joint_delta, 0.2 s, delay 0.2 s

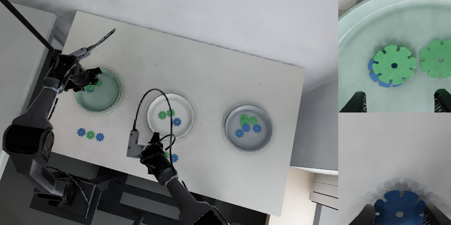R joints 55 117 -74 2 51 -45, 208 24 21, 0 0 -100, 99 16 0, 31. L joints 7 113 -81 -3 60 -36, 378 342 54, -3 0 -100, 72 -70 -2, 43. Camera 224 -37 986, 15 6 -99, 29 -96 -1

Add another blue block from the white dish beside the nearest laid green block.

R497507501507496492494 L501486496500505503501
